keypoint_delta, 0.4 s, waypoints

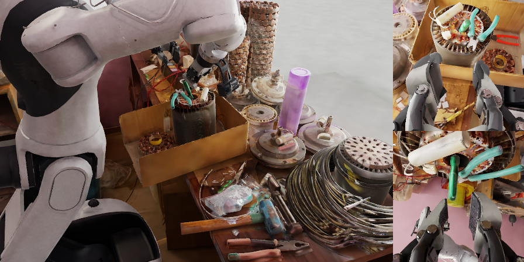R -14 472 975, -34 82 45, -67 13 -73, 27. L -91 459 1127, 49 40 -78, -84 0 -54, 36. Camera 720, 0 57 82, 100 1 0

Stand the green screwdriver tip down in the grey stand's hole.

R517439479504498506498501500 L500500500496500498504500502
